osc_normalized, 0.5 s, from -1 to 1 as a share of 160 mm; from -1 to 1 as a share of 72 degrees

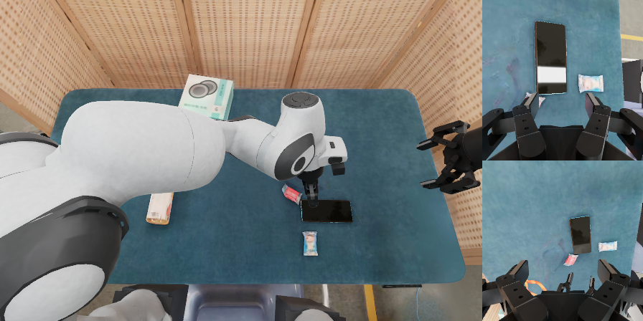R 420 -414 307, 3 30 -95, -100 6 -1, 85. L 376 -202 139, -30 -30 -91, -94 -5 33, 58. Camera 166 -19 859, 37 3 -93, 10 -99 1

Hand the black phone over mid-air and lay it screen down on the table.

[0.076, -0.198, 0.003, 0.000, 0.000, 0.000, -1.00, -0.081, -0.292, -0.201, 0.192, -0.192, 0.002, -1.00]
